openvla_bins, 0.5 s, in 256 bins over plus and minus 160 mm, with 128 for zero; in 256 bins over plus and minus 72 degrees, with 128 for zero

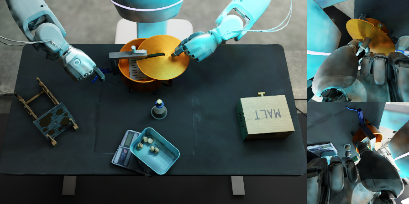R -207 -101 1172, 22 30 93, -52 -77 37, 35, tips -49 -75 199, -46 -121 201, -24 -78 97, -3 -79 92, 16 -86 82. L 93 -200 1247, -55 6 84, -46 81 -36, 16, tips -42 85 192, -42 112 193, -24 80 99, -4 81 93, 15 86 83. Camera 1223, 0 -43 -91

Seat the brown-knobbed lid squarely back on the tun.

128 128 128 128 128 128 98 128 128 128 128 128 128 128 128 128 128 128 128 128 128 128 73 133 126 128 128 128 0 128 128 128 128 128 128 128 128 128 128 128 128 128 128 128
